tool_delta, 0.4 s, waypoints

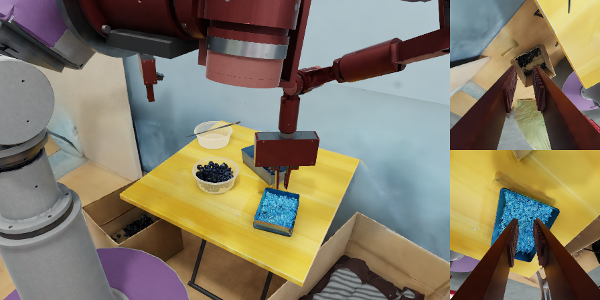R 162 569 724, 1 100 0, 100 -1 2, 17. L -273 464 1105, -1 100 0, 31 0 -95, 18. Camera 654, 0 53 85, 100 0 0

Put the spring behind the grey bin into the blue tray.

R643573504495509527501 L500500500500500500501
